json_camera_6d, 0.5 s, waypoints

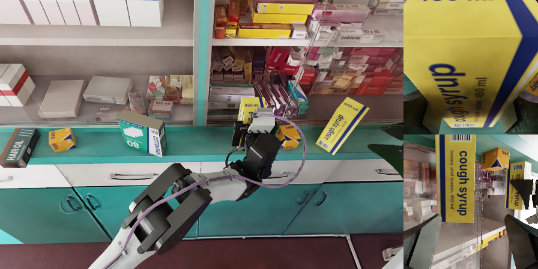R 491 13 709, -53 2 85, -70 55 -45, 86. L 148 -24 805, 0 -76 65, 100 1 0, 64. Camera 1591, 3 -63 -78
{"right": {"position": [0.491, 0.013, 0.709], "rotation": [0.477, 0.833, 0.280, -0.701, 0.553, -0.450], "gripper": 0.086}, "left": {"position": [0.148, -0.024, 0.805], "rotation": [0.008, -0.651, -0.759, 1.000, 0.009, 0.003], "gripper": 0.064}}

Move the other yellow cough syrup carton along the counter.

{"right": {"position": [0.491, 0.013, 0.709], "rotation": [0.477, 0.833, 0.280, -0.702, 0.552, -0.449], "gripper": 0.087}, "left": {"position": [0.146, -0.018, 0.812], "rotation": [0.035, -0.659, -0.751, 0.999, 0.005, 0.042], "gripper": 0.059}}
